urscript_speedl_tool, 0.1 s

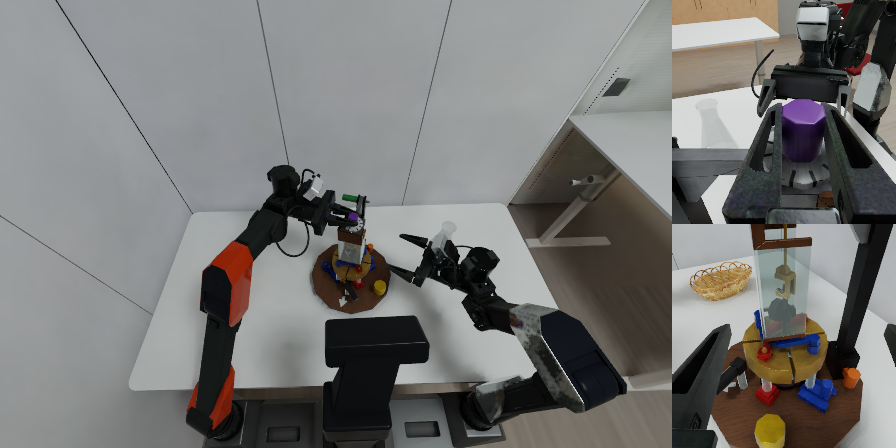R 139 610 388, -87 1 49, 48 -1 87, 91. L 31 528 428, 96 -1 -29, -29 1 -96, 22. Camera 831, -2 79 62, 100 2 0

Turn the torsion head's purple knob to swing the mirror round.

speedl(in_tool([0.000, 0.000, 0.000, 0.00, 0.00, 0.00]), a=5) # right
rq_move(1) # right
speedl(in_tool([0.002, -0.003, -0.003, 0.38, 0.00, -0.02]), a=5) # left
rq_move(255) # left
